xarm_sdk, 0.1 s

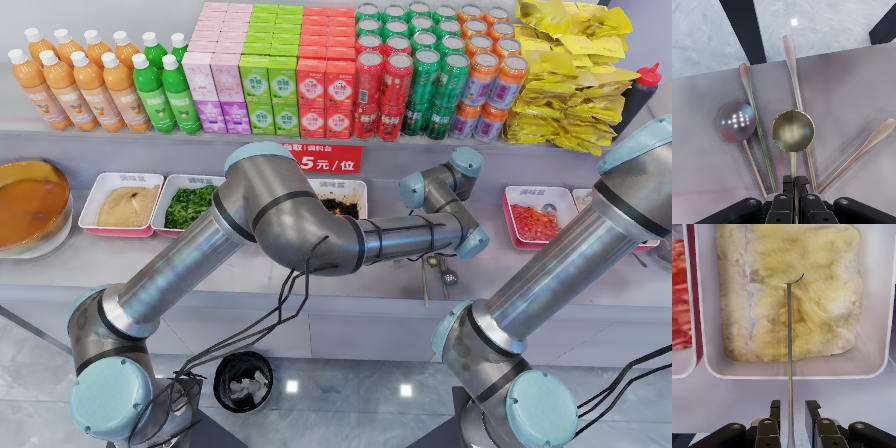R 459 -801 151, -14 -1 -99, 1 -100 1, 23. L 471 -286 64, -11 2 -99, 17 98 0, 5. Camera -132 1 1052, 56 -1 -83, 2 -100 3
right.set_servo_cartesian([459.1, -801.0, 150.8, 179.7, 8.3, 0.3])
right.set_gripper_position(225)
left.set_servo_cartesian([471.2, -285.9, 63.6, 179.7, -6.4, 170.0])
left.set_gripper_position(49)

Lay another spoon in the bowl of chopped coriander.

right.set_servo_cartesian([459.1, -801.0, 150.8, 179.7, 8.4, 0.3])
right.set_gripper_position(220)
left.set_servo_cartesian([472.2, -286.0, 68.3, 179.9, -6.2, 170.0])
left.set_gripper_position(0)
